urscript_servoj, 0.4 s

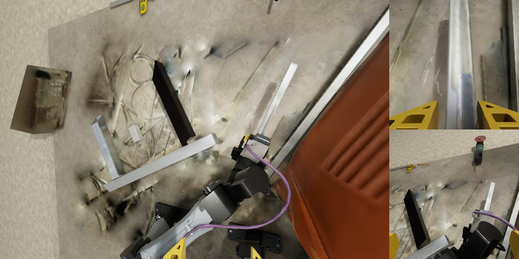R joints 16 68 111 -70 7 15, 267 -126 468, 89 12 -44, 4 -98 -18, 93. L joints -47 113 83 -16 -20 -19, 399 -164 124, 69 -24 -68, -34 -94 -1, 27. Camera 457 -170 696, -6 36 -93, 5 -93 -36
servoj([0.2768, 1.1879, 1.9392, -1.2149, 0.1261, 0.2642]) # right
rq_move(0) # right
servoj([-0.8128, 1.9687, 1.4401, -0.2728, -0.3453, -0.3299]) # left
rq_move(180) # left

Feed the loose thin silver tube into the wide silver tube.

servoj([-0.8021, 1.9539, 1.4761, -0.2646, -0.3611, -0.3218]) # left
rq_move(255) # left
